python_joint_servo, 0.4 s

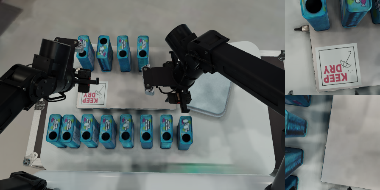R joints 36 108 80 -51 -18 -61, 288 -34 140, -7 35 -93, 99 14 -2, 44. L joints -18 75 51 -36 -8 -10, 312 224 180, 46 -4 -89, -10 -100 -1, 51. Camera 0 1 872, 36 5 -93, 3 -100 -4
right.servo_j([0.621, 1.876, 1.399, -0.887, -0.307, -1.058])
right.gripper.move(0.044)
left.servo_j([-0.313, 1.316, 0.899, -0.632, -0.134, -0.173])
left.gripper.move(0.051)

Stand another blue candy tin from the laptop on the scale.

right.servo_j([0.717, 1.918, 1.452, -0.607, -0.007, -0.057])
